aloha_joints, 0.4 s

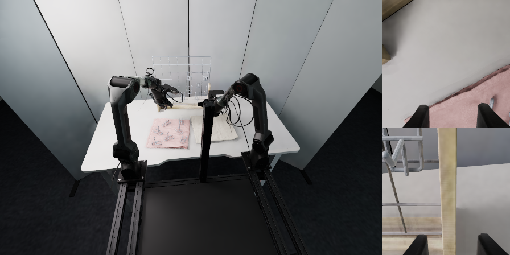R joints 41 116 -48 62 -50 -28, 425 -143 111, 91 -11 -40, -11 -99 1, 30. L joints -21 106 -70 2 36 16, 399 156 117, 35 -12 -93, -61 -78 -13, 30. Camera -487 81 780, 71 -8 -70, -11 -99 0
[-0.369, 1.853, -1.216, 0.042, 0.625, 0.282, 0.30, 0.709, 2.017, -0.837, 1.077, -0.881, -0.487, 0.30]

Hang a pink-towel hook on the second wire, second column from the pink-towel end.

[-0.525, 2.037, -1.520, 0.180, 1.143, 0.259, 0.30, 0.705, 2.022, -0.850, 1.074, -0.873, -0.486, 0.30]
